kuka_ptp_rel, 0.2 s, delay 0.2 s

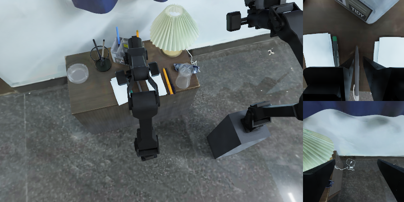R joints 0 70 75 -44 1 -1, 353 -232 284, 77 -2 -64, 0 -100 2, 86. L joints -7 100 61 -41 -1 -9, 332 192 25, 18 0 -98, 4 -100 1, 18. Camera -165 266 900, 39 -11 -91, -26 -97 1

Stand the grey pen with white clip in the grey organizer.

L: PTP_REL {A1 0.18, A2 0.34, A3 -0.26, A4 0.60, A5 0.03, A6 0.18}
L: GRIP(18.7)
